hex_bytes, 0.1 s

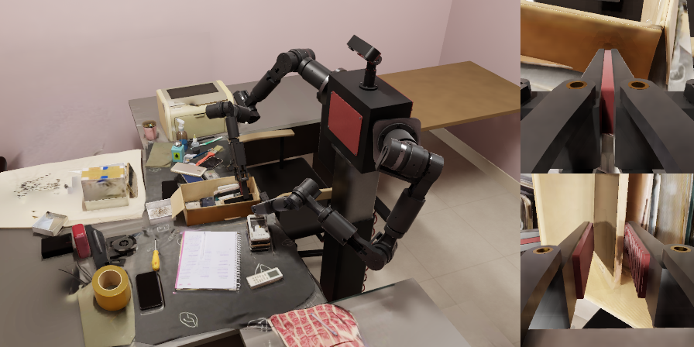R -64 1206 1611, 17 86 -47, -31 51 81, 24. L -24 1219 1535, -39 62 68, 87 1 49, 0. Camera 1282, 0 56 83, 100 0 0

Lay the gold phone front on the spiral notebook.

7F87EB7FE800800800B31800800800800800800FFF
